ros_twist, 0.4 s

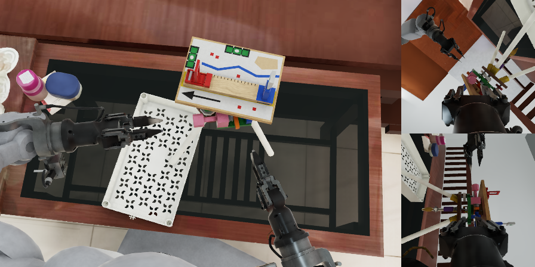R 370 -11 280, 69 73 1, 0 -1 100, 23. L 335 199 307, 53 -85 0, 62 39 -68, 43. Camera 120 -5 1193, 26 12 -96, 43 -90 0

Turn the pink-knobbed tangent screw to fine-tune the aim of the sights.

finished: true
